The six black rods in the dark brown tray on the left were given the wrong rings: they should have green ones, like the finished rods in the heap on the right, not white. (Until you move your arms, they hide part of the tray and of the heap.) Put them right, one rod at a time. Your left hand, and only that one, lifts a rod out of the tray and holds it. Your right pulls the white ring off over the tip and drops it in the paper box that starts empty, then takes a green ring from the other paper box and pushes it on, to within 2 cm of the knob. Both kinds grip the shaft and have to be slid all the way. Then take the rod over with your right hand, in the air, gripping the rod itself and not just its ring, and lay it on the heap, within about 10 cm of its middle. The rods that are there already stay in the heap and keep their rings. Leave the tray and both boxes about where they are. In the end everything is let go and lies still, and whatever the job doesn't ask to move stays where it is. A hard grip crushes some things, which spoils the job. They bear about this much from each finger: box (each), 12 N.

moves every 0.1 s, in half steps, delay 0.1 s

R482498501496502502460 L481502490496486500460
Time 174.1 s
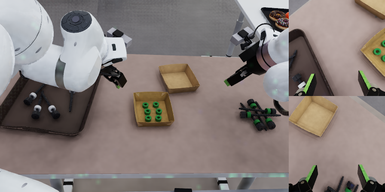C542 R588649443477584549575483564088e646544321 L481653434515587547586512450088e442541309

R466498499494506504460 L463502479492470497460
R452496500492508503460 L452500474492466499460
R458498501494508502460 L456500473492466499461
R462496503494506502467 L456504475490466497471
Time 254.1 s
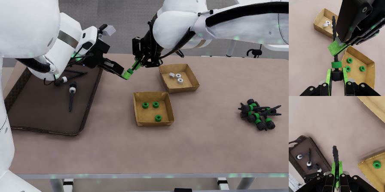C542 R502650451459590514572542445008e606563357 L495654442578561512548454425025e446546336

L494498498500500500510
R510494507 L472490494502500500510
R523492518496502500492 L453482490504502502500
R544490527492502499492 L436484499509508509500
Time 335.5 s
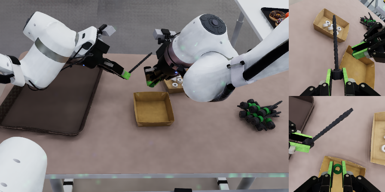C542 R517654438465587534591523534021e618552346 L495654442579560512547453425025e400560340

R523476536469518510490
R521476536469518512490
R521480538469520512490
R519482542469520512490
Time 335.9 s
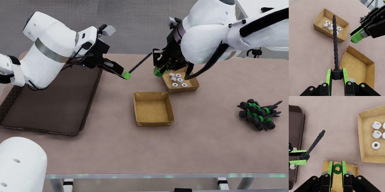C542 R523649446462590520592536513021e620553349 L495654442579560512547453425025e400560340

R513482541469518512490
R511480545469518512490
R506480547471518510490
R502478548469520510490
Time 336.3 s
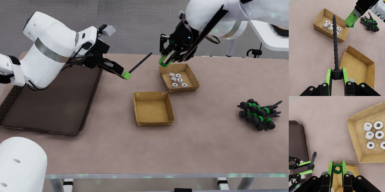C542 R526645455457590506589544490021e619556356 L495654442579560512547453425025e400560340

R497480544469520512490
R495482540473516510490
R496488526483512507490
R485492517481512507490
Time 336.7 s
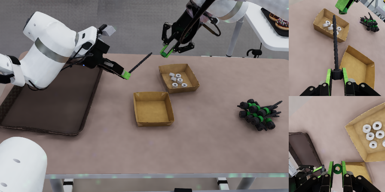C542 R527642464450587494583546469021e616561365 L495654442579560512547453425025e400560340

R481494511479514508490
R483496515481512507490
R485496509486510505490
R482496499488508505490
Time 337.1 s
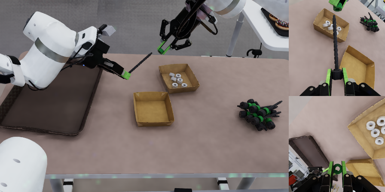C542 R524641467446583489577544455021e615566370 L495654442579560512547453425025e400560340

R482498501488508505490
R484500503488508505490
R484498501488508505490
R490498499492504503490
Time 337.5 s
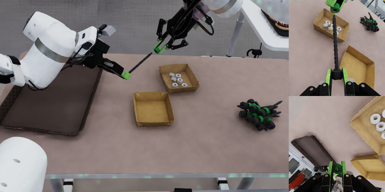C542 R521641467442580485573543446021e614568372 L495654442579560512547453425025e400560340

R496498500
hold
hold
hold
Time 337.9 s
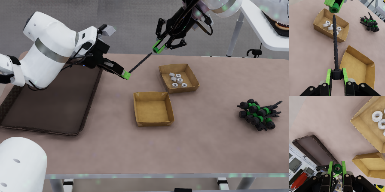C542 R520641467441579484572542445021e613569373 L495654442579560512547453425025e400560340

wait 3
R494502496
R487504491500498500490
R481506487
R481510487
R477512482
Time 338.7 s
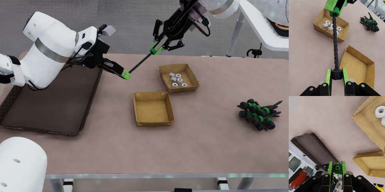C542 R517642465441579482572542445021e613569373 L495654442579560512547453425025e400560340

R474516476
R466518467
R463520461
R461520461
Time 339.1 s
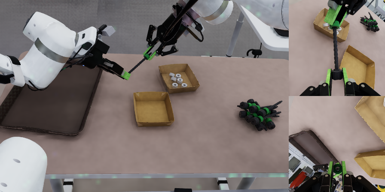C542 R511645460441579482573542445021e611569371 L495654442579560512547453425025e400560340

R461520461
R461522461
R463522463
R478512478
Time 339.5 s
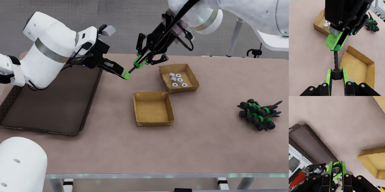C542 R503649453441579482573542445021e608569369 L495654442579560512547453425025e400560340

R483510483
R483510483
R483510485
R491506491
